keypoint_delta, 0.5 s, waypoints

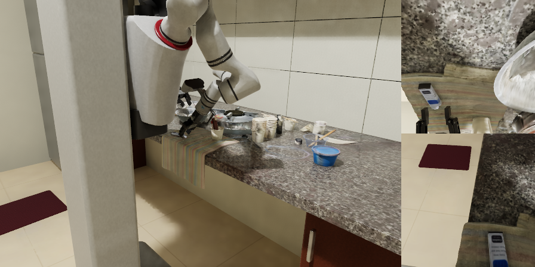R -62 373 1181, -48 77 41, 64 -1 77, 38. L -67 283 1332, 52 60 -60, 76 0 66, 32. Camera 404, 0 31 95, 100 0 0

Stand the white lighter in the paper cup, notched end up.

R494507503515498520483499480 L500500500503500503496500497
